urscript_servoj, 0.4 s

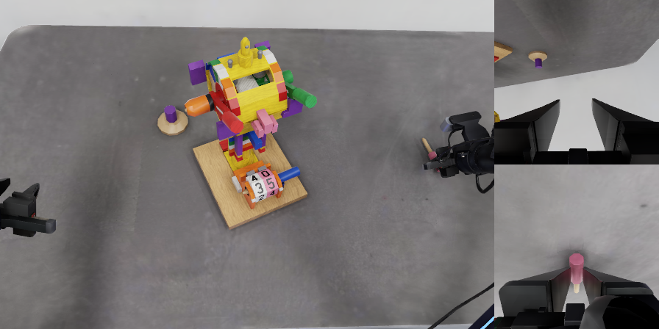R joints -24 113 70 -21 -18 -33, 424 -432 20, 48 12 -87, -22 97 1, 14. L joints 8 36 45 -42 7 15, 244 310 227, 81 -1 -58, 11 98 14, 36. Camera 8 -2 700, 51 -2 -86, 0 -100 2
servoj([-0.4195, 1.9684, 1.2170, -0.3683, -0.3140, -0.5694]) # right
rq_move(214) # right
servoj([0.1424, 0.6323, 0.7912, -0.7411, 0.1271, 0.2558]) # left
rq_move(150) # left

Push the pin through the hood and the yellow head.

servoj([-0.4217, 1.9074, 1.2788, -0.4841, -0.3179, -0.5746]) # right
rq_move(255) # right
rq_move(148) # left
